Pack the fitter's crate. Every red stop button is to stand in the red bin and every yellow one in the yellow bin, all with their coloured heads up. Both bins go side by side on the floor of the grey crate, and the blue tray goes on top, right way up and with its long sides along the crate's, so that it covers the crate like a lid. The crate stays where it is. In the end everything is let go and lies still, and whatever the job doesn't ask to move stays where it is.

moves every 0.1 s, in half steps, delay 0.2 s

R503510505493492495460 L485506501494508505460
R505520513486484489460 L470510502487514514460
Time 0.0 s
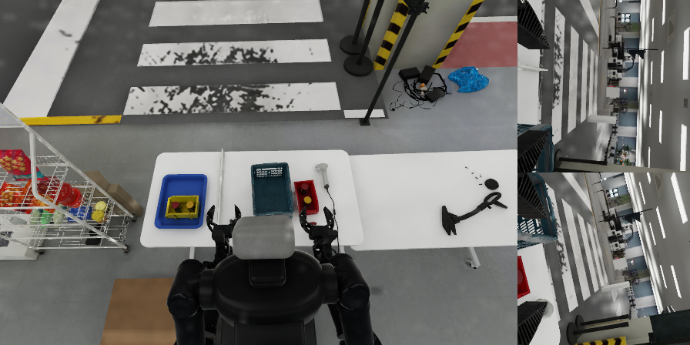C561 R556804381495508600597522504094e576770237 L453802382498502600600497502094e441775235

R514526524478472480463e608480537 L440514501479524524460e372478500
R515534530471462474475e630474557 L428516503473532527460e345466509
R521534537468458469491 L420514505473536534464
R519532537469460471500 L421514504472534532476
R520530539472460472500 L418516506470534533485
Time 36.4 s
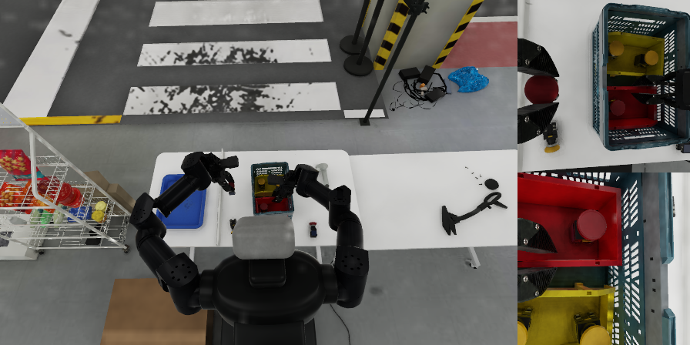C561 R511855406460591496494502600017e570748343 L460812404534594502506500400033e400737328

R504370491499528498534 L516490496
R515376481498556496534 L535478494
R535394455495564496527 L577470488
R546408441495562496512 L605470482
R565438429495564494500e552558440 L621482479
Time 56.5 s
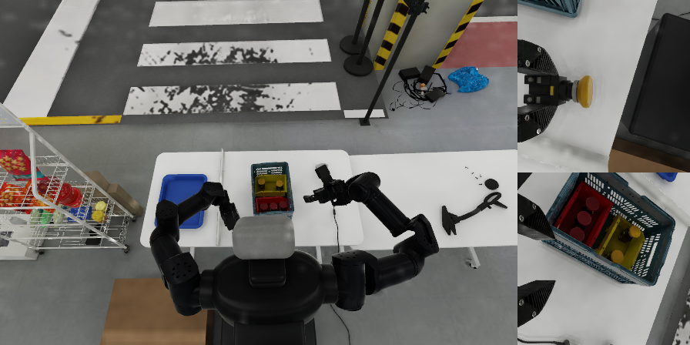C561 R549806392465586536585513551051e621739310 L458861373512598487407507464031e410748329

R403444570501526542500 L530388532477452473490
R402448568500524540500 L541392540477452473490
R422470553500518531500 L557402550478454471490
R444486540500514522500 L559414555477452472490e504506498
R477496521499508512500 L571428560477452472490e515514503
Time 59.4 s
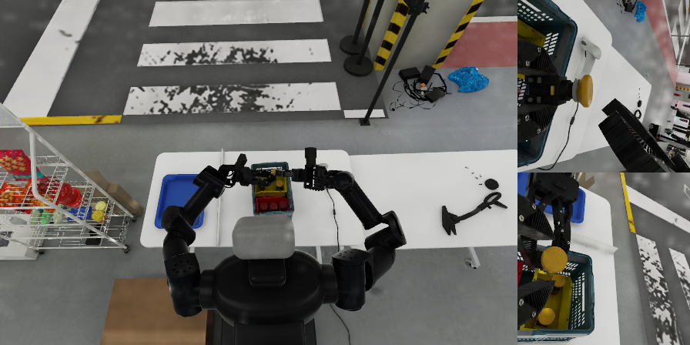C561 R516794415444567549583549527051e604754320 L511812415590543514524480405031e421755330

R480522513
R485516510
R486514507
R489510505
R490508503
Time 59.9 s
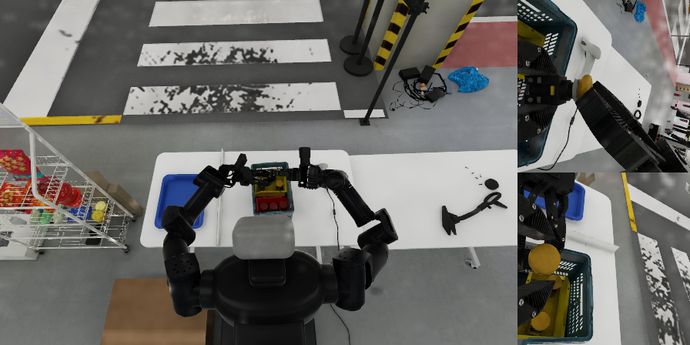C561 R512799419444567549583549527051e599756323 L510812415589542514524480405031e421755330

R494504501499500498463
R496504500499500498463
R496502497500500500471
R499504498502500499482
R499504498502500499482
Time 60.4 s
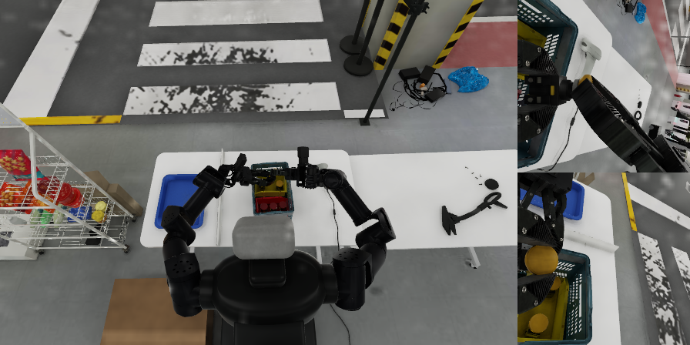C561 R511800420444567549583549527033e598756324 L510812415589543514524480405031e421755330

R499504498499498498482
hold
hold
hold
hold
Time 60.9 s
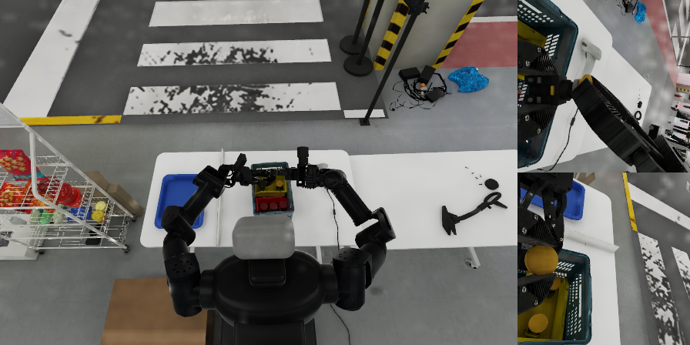C561 R511800420444568548583549527033e597756324 L510812415589543514524480405031e421755330

L502500499500500500522
L500500500500500500522
L500498500500500500519
L498502501498500501509
R499494503 L474492497
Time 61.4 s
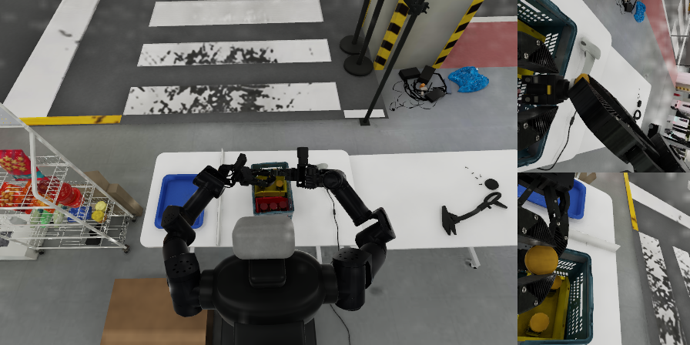C561 R511801420445568548583548527033e597756324 L510812415590542514524480405046e420755329

R499496503 L450482494
R496514506505506493490 L411484485510498511500
R492532511508512485490 L389492471518498518500
R479568511511520470490 L383518454521500523477
R473592518515528459490 L389540444522500525477
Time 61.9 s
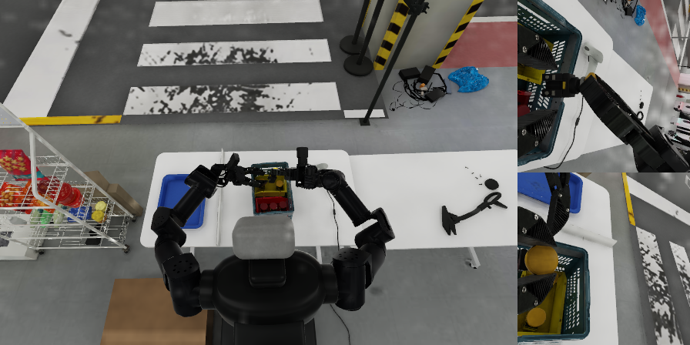C561 R512803422450569552586544525033e595758324 L499808413588545516525485404051e411753325

R461600511517528458490 L394554437520500526481
R465604511516530456490 L391558436519500524491
R476584506510524466490 L392556438519500524500e440486421
R481564498506514477490 L390560437520500526500e447482422
R499532503505508488490 L393556440521500523500
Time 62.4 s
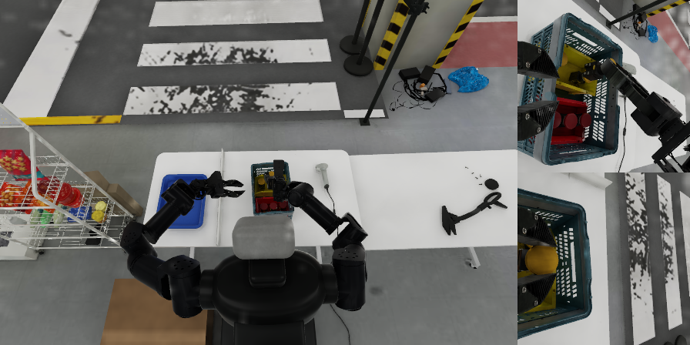C561 R507824427491571570600508505033e577768324 L470817402576559528527511404029e389748308

R499512498 L389558440519498524500
R503500501 L388560438519498524500
L391562436517500525500
L390564437518500527500
Re505490511 L386564439520498526500
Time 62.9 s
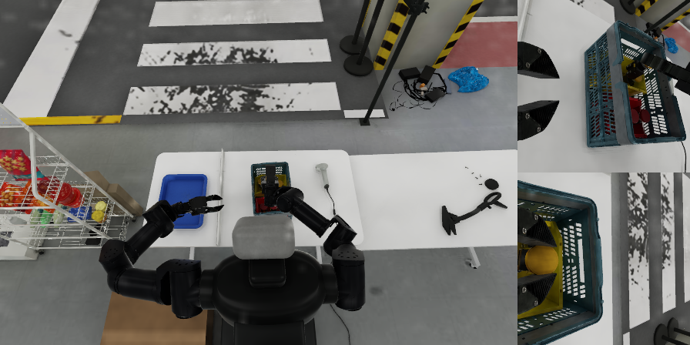C561 R505830427500569572600500500033e569770324 L443830389562566541522536409028e379742292

Re508490512 L384566435517498525500
L384568435517498525500
L383566438518498527500
L382568436518498527500
L382568439517498525500
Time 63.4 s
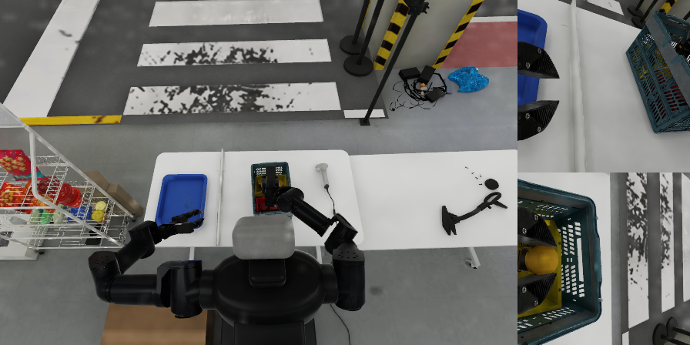C561 R506830427500569572600500500033e570769325 L416843377547568556513558419028e375737283

L382570439517498525500
L410560456513498520500
Re505490511 L437550469507498514500
Re505490511 L470526489504498507500e509524491
L487512491e504510489
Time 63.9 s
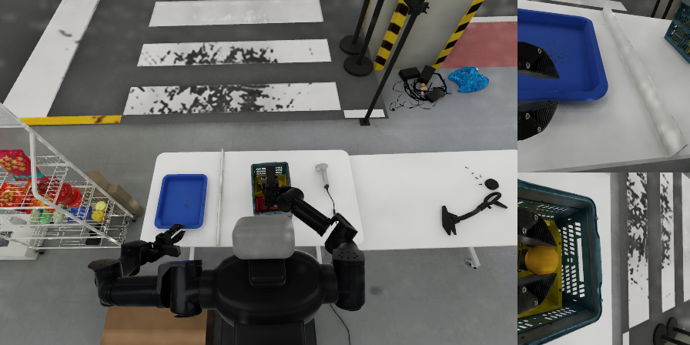C561 R506830427500569572600500500033e570768325 L391857365533566568502571430028e376740280

L495500498
L496502497
L496502497
L496502497
L496502497
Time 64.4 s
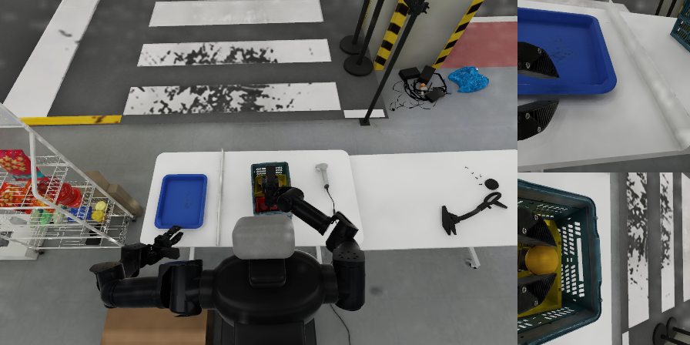C561 R506830427500569572600500500033e571767326 L389859364532566569501572431028e377743279

hold
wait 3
R500528500 L499512516
R497556499 L498524532
R497572495 L501526542
R498574492 L498526539
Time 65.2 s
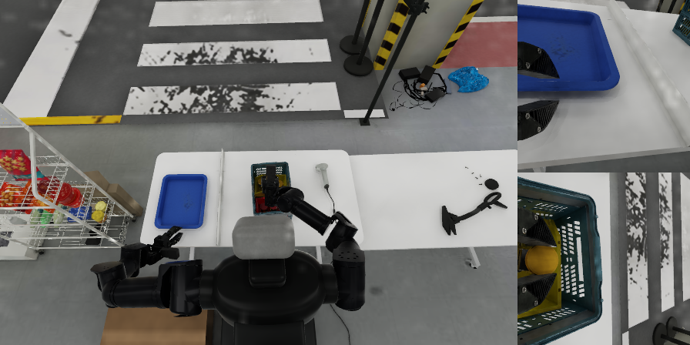C561 R506833428500569573600500499033e570768326 L388861365531566568500571430028e378745280

R500562496 L497522533
R500552496 L500518527
R498538496 L498512519
R498532496 L500510513
R496524497 L501508511
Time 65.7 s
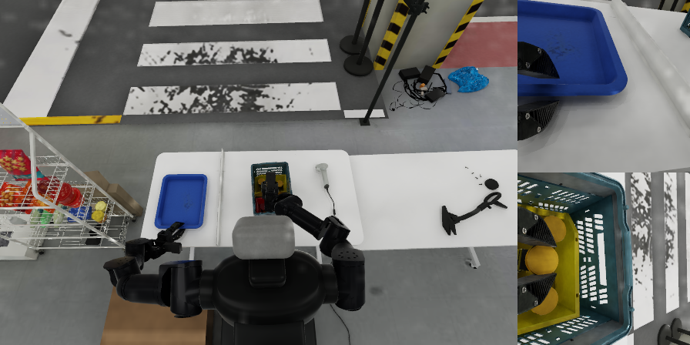C561 R506847428500569572600500499033e564770325 L388867373531566568500572431028e385754286

R496520497 L502508508
R496514497e496494509 L503506505500500500471
R496512497e498494510 L503506501498500501472
R498504501499498498514 L504502500500500500479
R500504500499500498513 L505500502500500500486
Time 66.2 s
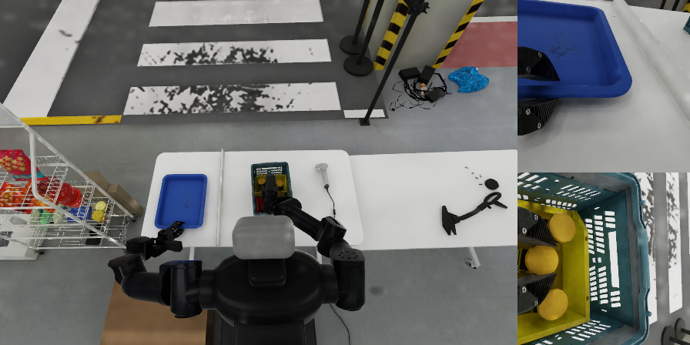C561 R506853427500569572600501499033e562770325 L388869375531566569500572431018e387757289

R499502498500500500511 L504500500500500500486
R496502497500500500505 L504500500500500500486
hold
hold
hold
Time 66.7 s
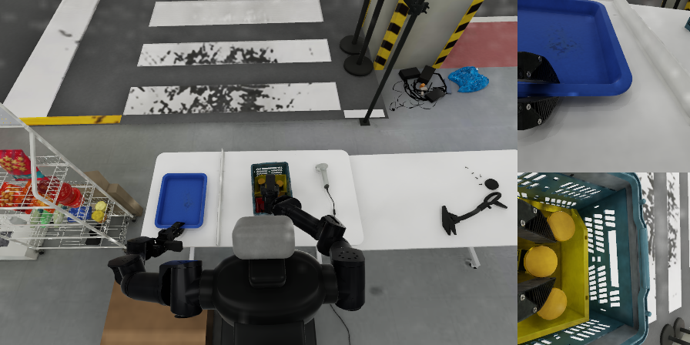C561 R506853428501569572600500499045e562769326 L388869375530566569500572430014e387757289

hold
hold
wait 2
R503476496 L501484502
R504452494 L501470502
R509416491 L502440504
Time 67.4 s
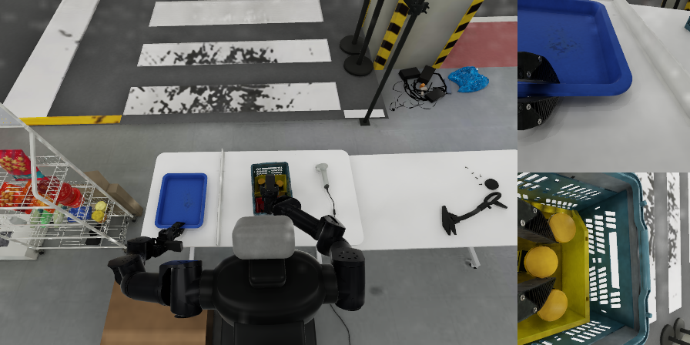C561 R506853427501569572600499499045e563769326 L389869375530566568500572430014e386755288

R517392485 L503420505
R533384481499490503500 L530398505
R544390476496480500500 L555388506
R569400476490464494500 L583388505501502497490
R574406474487450493500 L594396504500500496490
